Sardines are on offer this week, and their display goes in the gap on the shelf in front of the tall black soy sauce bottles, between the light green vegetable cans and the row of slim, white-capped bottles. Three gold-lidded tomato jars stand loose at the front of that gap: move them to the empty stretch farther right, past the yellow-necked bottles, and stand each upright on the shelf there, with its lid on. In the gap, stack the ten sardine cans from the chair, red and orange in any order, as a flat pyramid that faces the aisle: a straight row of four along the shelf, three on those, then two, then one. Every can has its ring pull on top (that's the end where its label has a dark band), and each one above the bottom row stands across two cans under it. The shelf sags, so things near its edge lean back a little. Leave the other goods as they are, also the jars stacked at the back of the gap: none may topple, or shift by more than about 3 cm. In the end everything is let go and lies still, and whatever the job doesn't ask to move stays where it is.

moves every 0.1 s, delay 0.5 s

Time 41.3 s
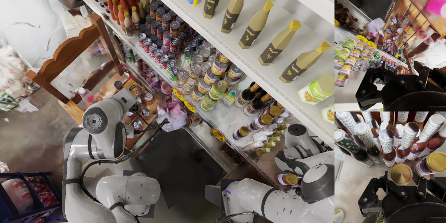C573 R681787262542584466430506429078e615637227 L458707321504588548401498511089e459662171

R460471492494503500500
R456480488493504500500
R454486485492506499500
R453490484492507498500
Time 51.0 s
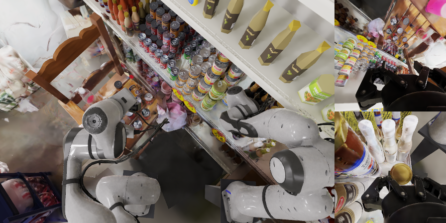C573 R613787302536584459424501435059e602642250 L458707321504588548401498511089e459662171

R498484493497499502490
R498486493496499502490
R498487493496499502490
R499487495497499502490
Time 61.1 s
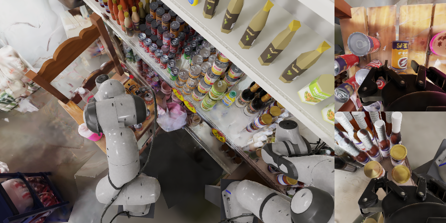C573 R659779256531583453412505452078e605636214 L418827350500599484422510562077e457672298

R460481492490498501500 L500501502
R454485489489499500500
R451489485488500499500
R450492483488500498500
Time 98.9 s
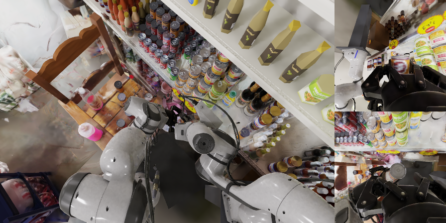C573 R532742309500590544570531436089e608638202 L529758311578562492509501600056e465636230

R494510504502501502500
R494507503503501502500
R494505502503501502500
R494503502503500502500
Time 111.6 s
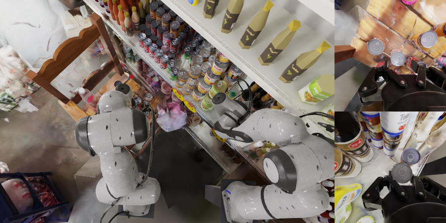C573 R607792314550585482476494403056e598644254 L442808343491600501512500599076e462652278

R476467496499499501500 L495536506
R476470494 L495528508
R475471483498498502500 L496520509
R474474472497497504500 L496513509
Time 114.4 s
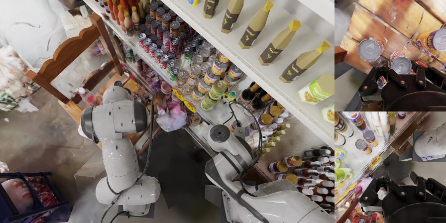C573 R571756273526596494492495400072e616645185 L441822343491600501511500599067e460661289

R479481467499496507500
R479480466500496507500 L500493500
R478479463500497507500 L500488500
R474476459500497508500 L500483500
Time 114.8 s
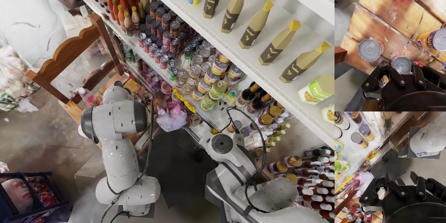C573 R565750265519598495497496400072e624651178 L441822343491600501511500599056e460660288

R479480466499498506500 L500485499
R478478465499497506500 L499478498
R477476463499497507500 L499472497
R473473458499496508500 L499465497
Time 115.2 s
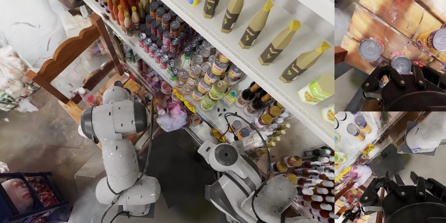C573 R559745257512599497502497400072e633657173 L441821343491600501511500599056e460660288

R478477465499497506500 L498470497
R478476463499497506500 L498469497
R478475460499497506500e515514499 L499469496
R475473454499497506500e514514499 L499468496
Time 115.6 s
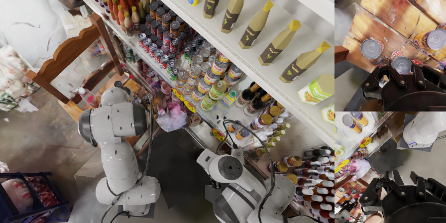C573 R554740248505600499505498400072e641664171 L441817344492600502511499599056e460657285

R481477462499498504500 L499475497
R484480459498499503500 L498483497
R486482454497499502500 L498491497
R485483449497499501500 L497497497
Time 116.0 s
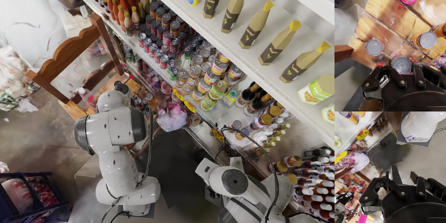C573 R548735240498600500509500400072e647669170 L441808344493600502511499599056e460652278

R488485455 L497499498498501502490
R490486458 L497500500498501502490
R492488462 L498499501
R493489464 L499499503
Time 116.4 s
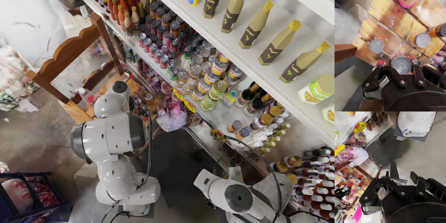C573 R543730231493600501511502401072e651673170 L442801344493600502510499599056e460648272

R493490467 L499499504
R494491469 L500499504
R495491472e499500499 L500500503
R496492474e498500499
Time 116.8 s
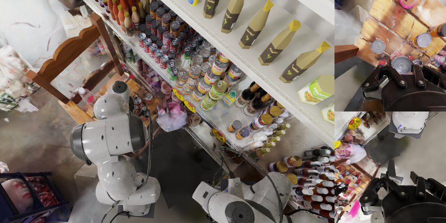C573 R540728222491600501512503401072e654676170 L441801342492600501511500599056e460647272

R496492475
R496492476
R496492476
R496492478
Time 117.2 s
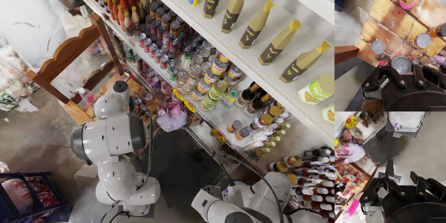C573 R539726216491600501512503401072e655677171 L441801343492600500512501599056e461647271

R497493480
R497493482
R498494483497499499500
R498494484497499499500
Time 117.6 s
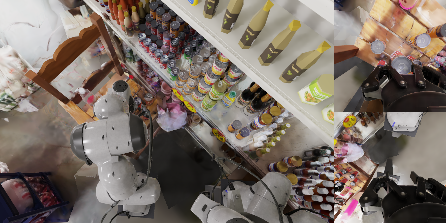C573 R538726213491600501512502401072e655678170 L441801343492600500511501599056e461647271

R498494484497499499500
R498495487
R498496491
R499499495
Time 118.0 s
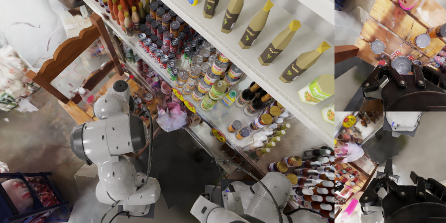C573 R538726212491600502512503401072e655678170 L441801343492600500511501599056e461647272

hold
hold
hold
hold
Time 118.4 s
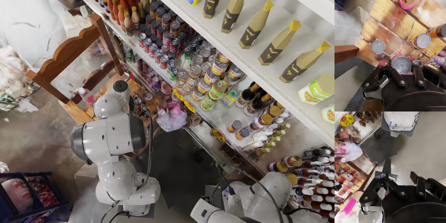C573 R538724209491600500513501401072e655678170 L441801343491600500511501599056e461647272

hold
hold
hold
hold
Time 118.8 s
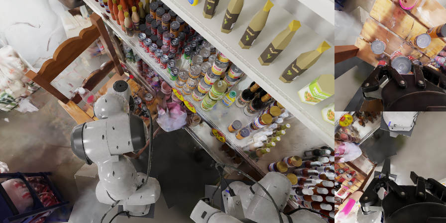C573 R538724208491600499513500401072e655678170 L441801343491600500511501599056e461647272

hold
hold
L512495497500502500490
L525490494500503500490
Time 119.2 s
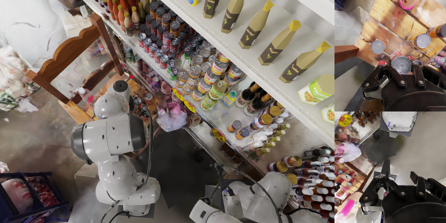C573 R538724207492600499513500401072e655677171 L441801343491600500511501599056e461647272

L537484490500504500490
L545478486500505500490
L548474482499505500490
L535477482499503500490
L533476481499503500490
L533477480499503500490
L538476479499504500490
L532479481499503500490
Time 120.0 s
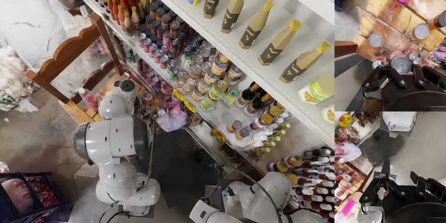C573 R538724207492600499513500401072e655677171 L453799343491600501517501599056e464646269

L534478481500503500490
L535477480499504501490
L539476479499504501490
L532479482499503501490
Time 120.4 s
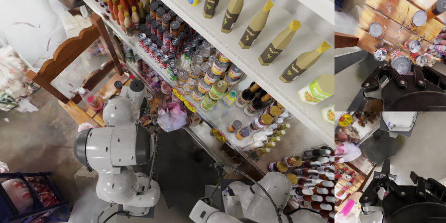C573 R538724207492600499513500401072e655677171 L462794341491600500520501598056e466643264

L534480482500503500490
L535481482499504500490
L539481482499504500490
L532484484499503500490
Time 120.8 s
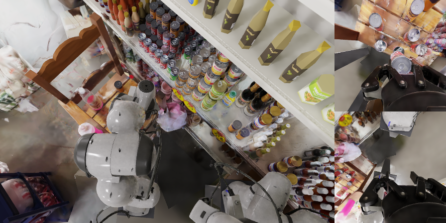C573 R538724207492600499513500401072e655677171 L473790338491600500524502597056e468641258

L535485485499503500490
L537485486499503500490
L543485486499503500490
L536486489
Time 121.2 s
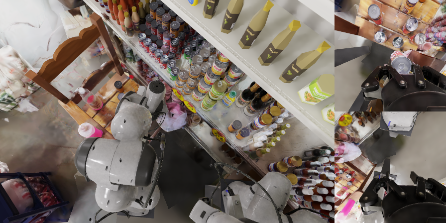C573 R537724207492600499513500401072e655677171 L484785335490600501529502596056e469640254

L538488490498502500490
L540489490498502500490
L545490490498503500490
L538492491498502499490
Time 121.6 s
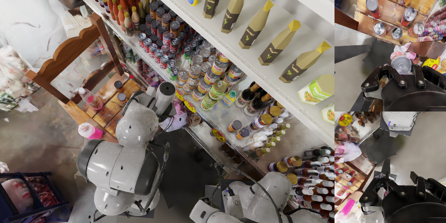C573 R537724207492600499513500401072e655677171 L495782333489599501533503594056e471639251

L540495492497502499490
L542498493497502499490
L547500493496502499490
L540501494496502500490
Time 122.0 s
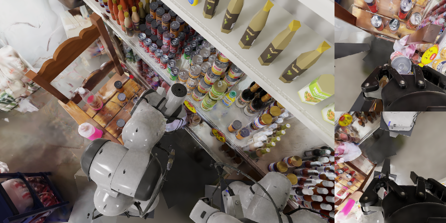C573 R537724207492600499513500401072e655677171 L508779330488599502538503593056e473639249

L542502494496502500490
L544502495497502500490
L548502495497502500490
L540502495497502500490
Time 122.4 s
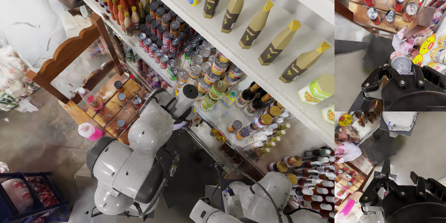C573 R538724208492600499513500401072e655677171 L518778329488599503541502591056e475639250

L541502496497502500490
L542502496497502500490
L546501496497503501490
L538501497497502501490
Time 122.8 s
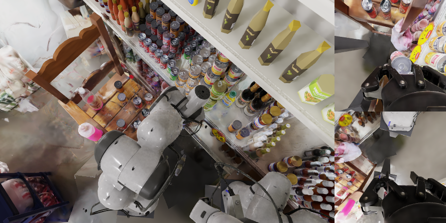C573 R538724208492600499513500401072e655677171 L532778328488599502545503589056e480641254

L540502497498503501490
L541502498498503501490
L546502498498504502490
L538502498498503502490
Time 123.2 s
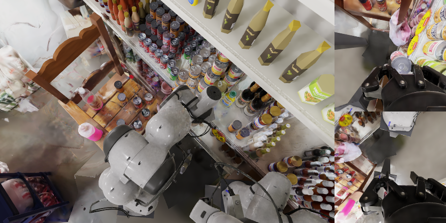C573 R538724208492600499513500401072e655677171 L544778327489599501548504588056e484643257

L540502498498503502490
L541503499498503502490
L545503499499504502490
L537503499499503502490
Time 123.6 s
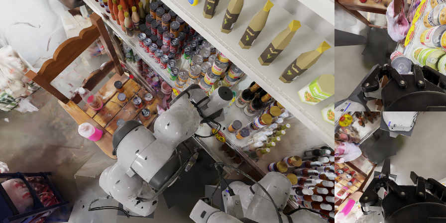C573 R538724208492600499513500401072e655677171 L555778326489599501551505586056e488646260

L539506500499503502490
L541509502498502502490
L540510503498502501490
L541515505
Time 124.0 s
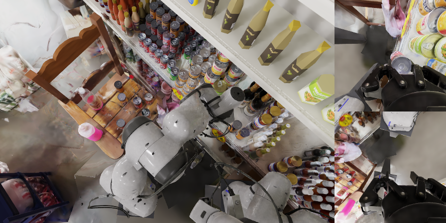C573 R538724208492600499513500401072e655677171 L567778325489599500554506584056e493649264

L538518505
L533517506
L528517505
L522516504
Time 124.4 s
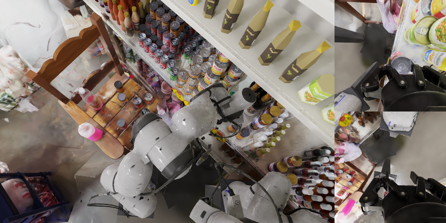C573 R538724208492600499513500401072e655677171 L580780325488599501557506582056e500655268

L517514503
L514512502
L510508502
L507507501
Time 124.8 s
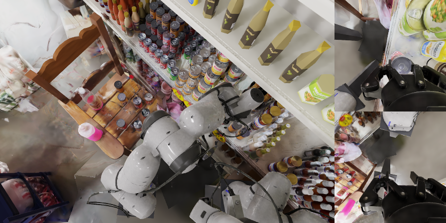C573 R538724208492600499513500401072e655677171 L589784326489599500557506582056e506661272

L504507500
L503508500
L502509499
L502508499
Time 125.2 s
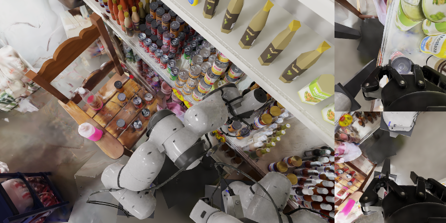C573 R538724208492600499513500401072e655677171 L594788326489599499557507582056e509666274

L501506500
L501503500
hold
hold
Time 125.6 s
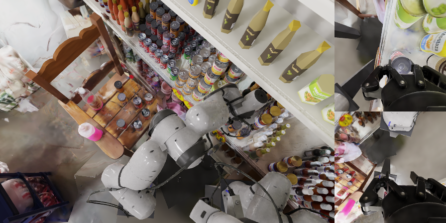C573 R538724208492600499513500401072e655677171 L595790326489599499557507582056e511668275

hold
hold
hold
hold
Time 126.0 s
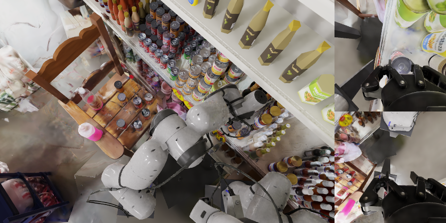C573 R538724208492600499513500401072e655677171 L595792326488599499557508582056e512669276

hold
hold
hold
hold
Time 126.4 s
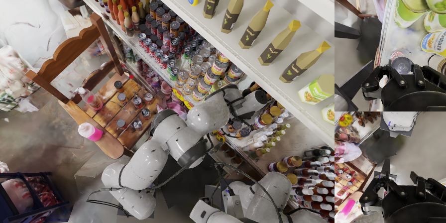C573 R538724208492600499513500401072e655677171 L596792326488599499557507582056e512669275

hold
hold
L500500500500500500516
L500500500500500500516
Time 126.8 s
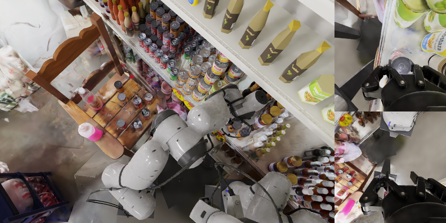C573 R538724208492600499513500401072e655677171 L596792326488599499557508582056e512669275

L500500500500500500516
L500500500500500500509
hold
L499502499
L499502499
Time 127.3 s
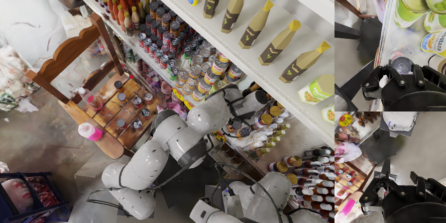C573 R538724208492600499513500401072e655677171 L596792326487599499557508582060e512669275

L499501499
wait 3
L502493497
L504486496
L504470492500499500500
L502456490500497500500
L486461489501492499500
L470471489501487497500
L455485488500484496500
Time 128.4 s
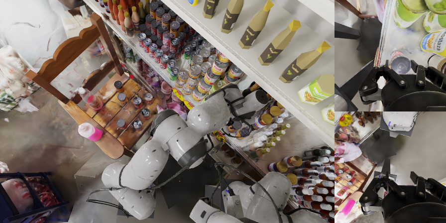C573 R538724208492600499513500401072e655677171 L596792326487599499557508582072e512669275

L460493489499487496500
L456497490499486495500
L455498489499485494500
L451498488500483494500
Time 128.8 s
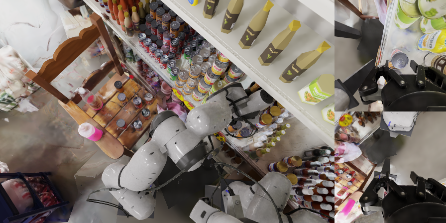C573 R538724208492600499513500401072e655677171 L596784325487599501554506584072e510666273

L460496489500486494500
L458495489500486494500
L457494489501485494500
L452495489501483494500
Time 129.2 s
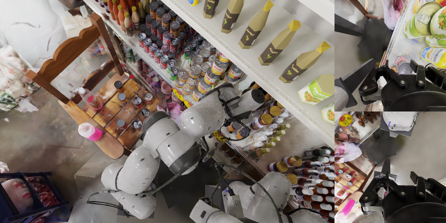C573 R538724208492600499513500401072e655677171 L585782324487599500543505590072e504659270

L461495490501486494500
L459495490501485494500
L457495490501484494500
L453496490501483494500
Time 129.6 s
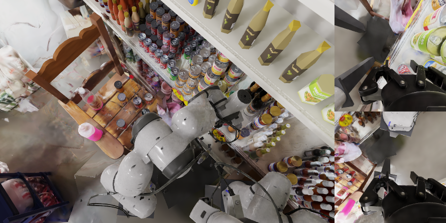C573 R538724208492600499513500401072e655677171 L573784323490599499530504595072e498653267

L462495491501486494500
L460495491502485494500
L459495491502484494500
L454495491502482494500
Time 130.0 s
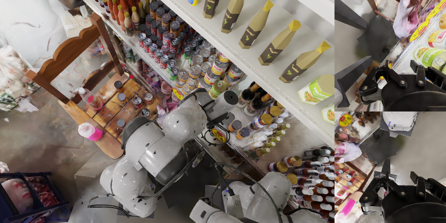C573 R538724208492600499513500401072e655677171 L561784322492600499517502599072e492648263

L463495493502486494500
L461495493503486494500
L459495493503485494500
L454496493503483494500
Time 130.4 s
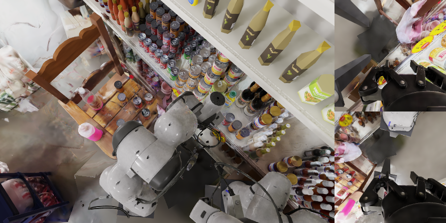C573 R538724208492600499513500401072e655677171 L550785321495600499503501600072e487645259

L462495494502486495500
L461496496503486495500
L460496496503486495500
L455498497503484495500
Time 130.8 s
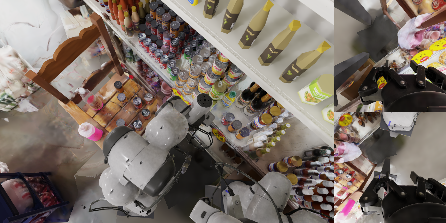C573 R538724208492600499513500401072e655677171 L538786319498600499490500599072e482642255

L463497497503487495500
L462498498503488495500
L460498498503488495500
L455499499503487495500
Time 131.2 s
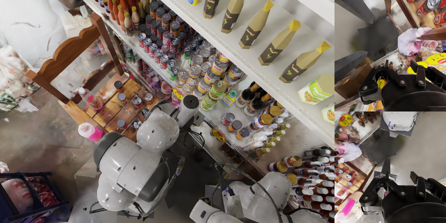C573 R538724208492600499513500401072e655677171 L526787318500600500477500597072e478640251

L462498500503490496500
L461499501504491496500
L460500501504491496500
L454501502504490495500
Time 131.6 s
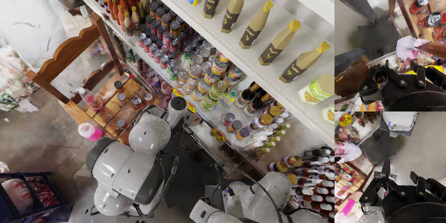C573 R538724208492600499513500401072e655677171 L513788318502600501463500593072e474639248

L462500501504492496500
L461500502504492496500
L459501503504492497500
L454502504504491497500
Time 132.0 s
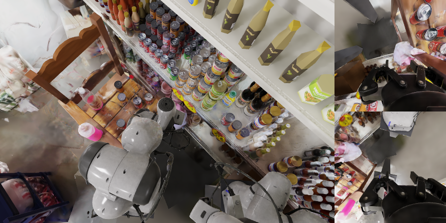C573 R538724208492600499513500401072e655677171 L502790318503600502453500588072e471638247

L462501503503493497500
L461502504503493497500
L459504504504493497500
L453506505504491498500
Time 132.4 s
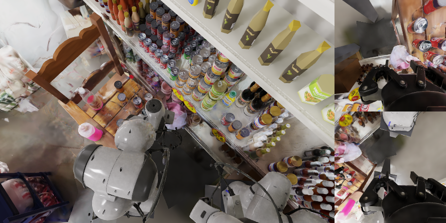C573 R538724208492600499513500401072e655677171 L490792318505600504445500583072e469638247

L460506504503493499500
L459509504503493499500
L457510505503493499500
L454512506503492499500
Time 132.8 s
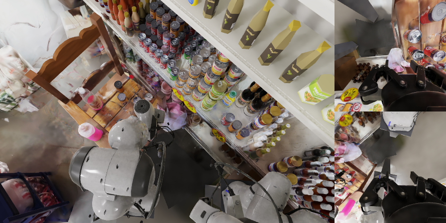C573 R538724208492600499513500401072e655677171 L480793319507600504439501579072e467638248

L460511507503494500500
L469516508502496500500
L479520507502497501500
L484522507
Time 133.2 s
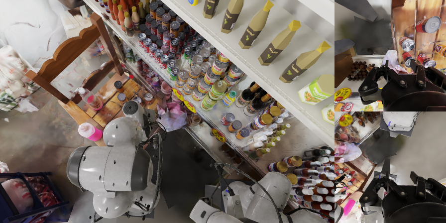C573 R538724208492600499513500401072e655677171 L469795320509599506432501574072e466639250

L488522506
L489520505
L489516505502499501500
L489513505
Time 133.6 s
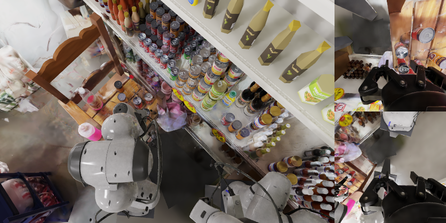C573 R538724208492600499513500401072e655677171 L460798320510599508428502569072e465640255

L489512505
L489511504
L489511504
L490508503
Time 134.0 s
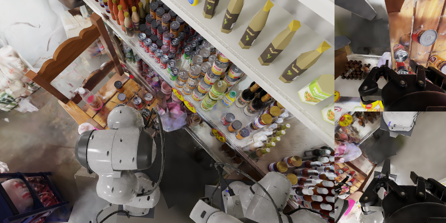C573 R538724208492600499513500401072e655677171 L458804320510599508427502568072e467643263

L491505503
L492502502
L493501502
L493500501
